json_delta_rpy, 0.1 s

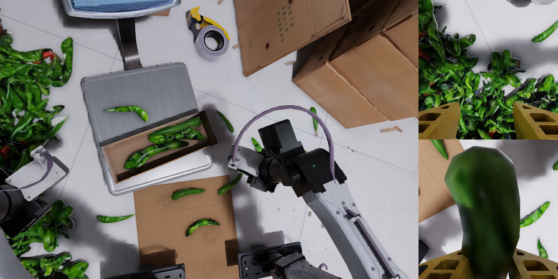R 282 -112 208, -3 -1 -100, 90 -43 -2, 24. L 278 397 267, -1 1 -100, -75 -67 0, 43. Camera 314 177 851, 9 -26 -96, -9 -96 25

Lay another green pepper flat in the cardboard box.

{"right": {"rotation": {"roll": 0.0, "pitch": 0.0, "yaw": -0.1}, "grip": 0.20}}
